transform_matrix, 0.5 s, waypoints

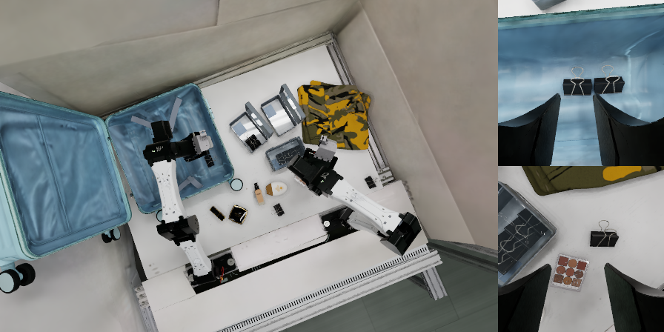R 256 -243 116, 38 -47 -80, -65 -75 12, 66. L 486 154 115, 1 -68 -74, -99 7 -8, 39. Camera 278 28 1061, 7 -3 -100, -36 -93 0
right matrix: 0.655 -0.651 0.383 0.256 -0.472 -0.748 -0.466 -0.243 0.590 0.124 -0.798 0.116; gripper: 0.066
left matrix: -0.099 -0.995 0.012 0.486 -0.735 0.065 -0.675 0.154 0.671 -0.076 -0.737 0.115; gripper: 0.039

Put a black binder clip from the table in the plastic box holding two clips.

right matrix: 0.598 -0.703 0.385 0.247 -0.491 -0.701 -0.518 -0.309 0.634 0.120 -0.764 0.104
left matrix: -0.099 -0.995 0.012 0.486 -0.735 0.065 -0.675 0.154 0.671 -0.076 -0.738 0.116; gripper: 0.040
